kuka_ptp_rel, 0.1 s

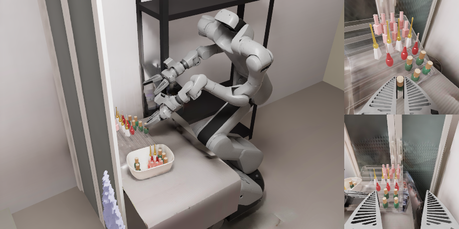R joints -127 4 7 -164 6 -17 5, 344 -264 223, 94 -2 -35, -3 -100 -2, 119. L joints 63 -15 36 -127 56 73 -41, 463 -105 102, 60 -42 -68, -56 -83 1, 16. Camera 1243 1311 1272, -46 -69 -56, -83 56 0

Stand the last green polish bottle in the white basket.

L: PTP_REL {A1 -1.24, A2 1.97, A3 -2.59, A4 -2.13, A5 -0.89, A6 -0.33, A7 -3.42}
L: GRIP(1.1)
